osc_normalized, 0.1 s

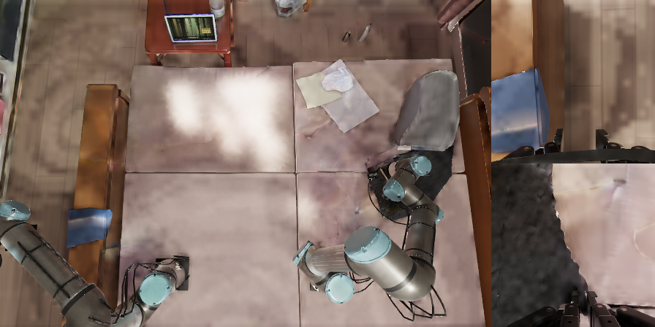R 468 -598 63, -2 16 -99, -12 98 16, 12. L 240 835 296, 0 -9 -100, 2 100 -9, 40. Camera 309 24 1387, 16 -1 -99, 0 -100 1

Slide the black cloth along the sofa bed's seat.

[0.000, 0.000, 0.000, 0.000, 0.000, 0.000, 1.00, 0.000, 0.000, 0.000, 0.000, 0.000, 0.000, 0.08]
